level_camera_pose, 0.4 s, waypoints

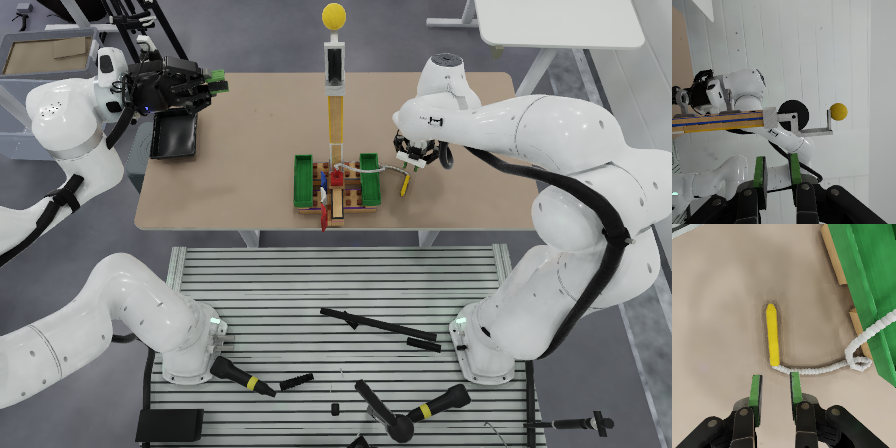R 212 974 625, -7 99 -16, -94 -1 35, 24. L -232 590 574, 98 -2 19, -1 -100 -1, 20. Camera 1043, -1 91 41, 100 1 0
R553743406493599484406499535024 L442648394598498519499400499020

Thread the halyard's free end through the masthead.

R552757404494598483406500534024
